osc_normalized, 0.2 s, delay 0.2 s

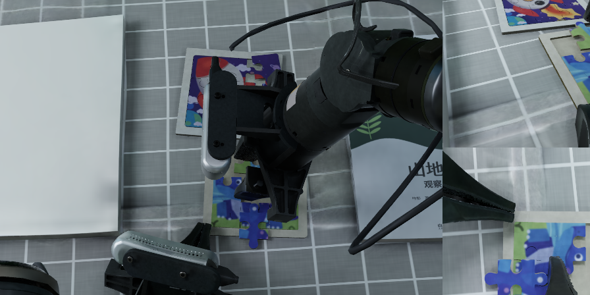R 271 4 38, 3 41 -91, 100 -2 2, 34. L 210 50 14, 88 -23 -42, -26 -97 -1, 0. Camera -25 19 711, 43 2 -90, 1 -100 -2

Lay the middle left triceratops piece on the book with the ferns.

[-0.013, -0.003, -0.036, -0.020, 0.018, 0.003, 0.73, 0.000, 0.000, 0.000, 0.000, 0.000, 0.000, 1.00]
